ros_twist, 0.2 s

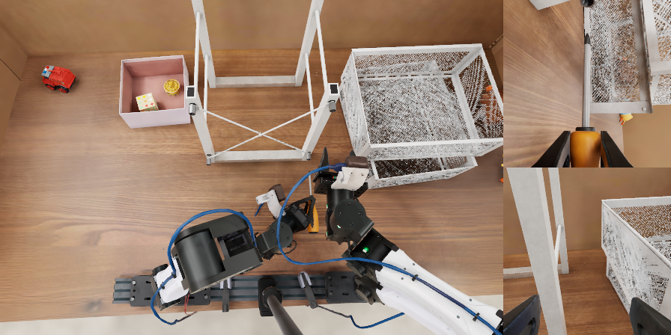R 284 -160 222, 99 -11 -9, -12 -99 -4, 59. L 214 -114 67, 68 -69 -25, 1 -33 94, 20. Camera 19 47 893, 33 -1 -94, -2 -100 0

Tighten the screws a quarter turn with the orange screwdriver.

right_twist: {linear: {x: 0.107, y: 0.080, z: -0.038}, angular: {x: -0.04, y: 0.00, z: 0.24}}
right_gripper: {position: 0.059}
left_twist: {linear: {x: 0.000, y: 0.002, z: -0.001}, angular: {x: 0.00, y: 0.00, z: 0.00}}
left_gripper: {position: 0.000}
